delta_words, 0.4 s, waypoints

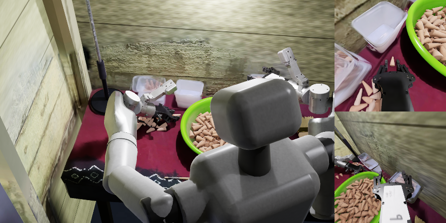R 324 1011 1095, -59 27 76, 80 2 61, 70. L 25 1212 1081, 64 65 41, 53 0 -84, 30. Camera 1227, 0 74 67, 100 0 0

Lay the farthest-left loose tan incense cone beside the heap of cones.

L left 23 up 60 near 15 tipaway 0 close 1
